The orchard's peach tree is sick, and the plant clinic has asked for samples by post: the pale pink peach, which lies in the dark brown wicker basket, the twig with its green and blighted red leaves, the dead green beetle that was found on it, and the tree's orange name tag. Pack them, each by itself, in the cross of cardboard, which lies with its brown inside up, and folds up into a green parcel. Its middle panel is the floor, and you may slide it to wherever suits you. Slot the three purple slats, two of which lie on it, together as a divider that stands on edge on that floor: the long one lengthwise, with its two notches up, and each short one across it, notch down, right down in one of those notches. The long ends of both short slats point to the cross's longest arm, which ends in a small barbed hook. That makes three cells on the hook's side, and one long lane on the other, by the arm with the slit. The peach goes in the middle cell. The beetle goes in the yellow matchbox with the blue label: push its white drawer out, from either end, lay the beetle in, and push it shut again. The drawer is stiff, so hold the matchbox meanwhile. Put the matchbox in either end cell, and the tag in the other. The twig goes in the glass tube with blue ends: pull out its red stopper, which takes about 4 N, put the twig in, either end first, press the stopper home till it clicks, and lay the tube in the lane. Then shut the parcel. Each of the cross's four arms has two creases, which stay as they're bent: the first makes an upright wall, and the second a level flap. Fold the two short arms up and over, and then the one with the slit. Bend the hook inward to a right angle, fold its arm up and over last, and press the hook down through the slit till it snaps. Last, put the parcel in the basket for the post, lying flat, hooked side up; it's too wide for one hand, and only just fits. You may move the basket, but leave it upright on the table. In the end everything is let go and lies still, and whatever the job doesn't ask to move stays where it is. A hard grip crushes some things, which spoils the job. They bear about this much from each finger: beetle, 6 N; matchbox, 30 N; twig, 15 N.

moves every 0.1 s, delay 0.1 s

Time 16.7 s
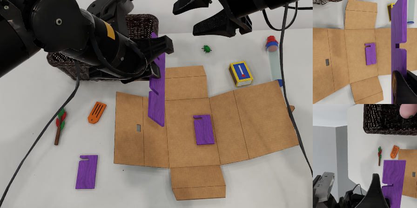C560 R509583340421559517559580499056 L495595318546584529588453498005

L494536480500498515497
L500539487500498514497
L505541493500498514497
L509544499499498513497
L512543503499498513497
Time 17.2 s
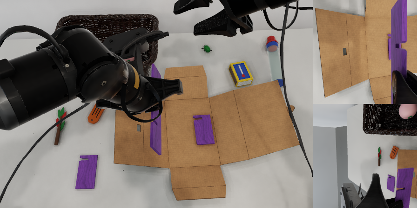C560 R509583340421559517560580499056 L495610311527592529596471500005

L514542506499498512497
L511526505500498508497
L513524507501498506497
L516526510501499507497
L518530512500499508497
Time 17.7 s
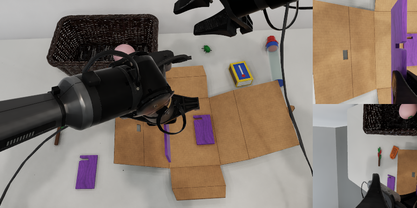C560 R509583340421559517560580499056 L500625313513595528599485503005

L513523508500499506497
L510519507500499505497
L508516506500499505497
L508515506500499505497
L505513504500499505497
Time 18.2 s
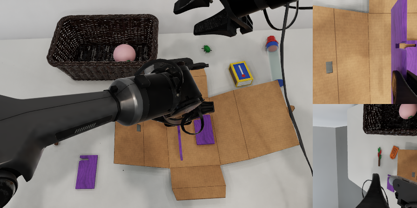C560 R509583340421559517560580499056 L507634317507596529600492504005

L503510503500499505497
L502508502499499505497
L501507502499499504497
L500507501499500504497
L500507501500500504497
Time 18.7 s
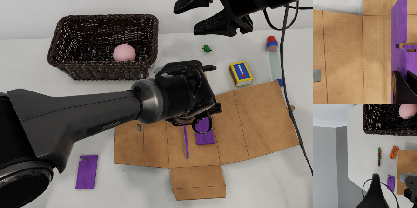C560 R509583340421559517560580499056 L510639319504596528600495504005

L500507501500500504497
L499504500500499503497
L497502499
L496500498
L496499498
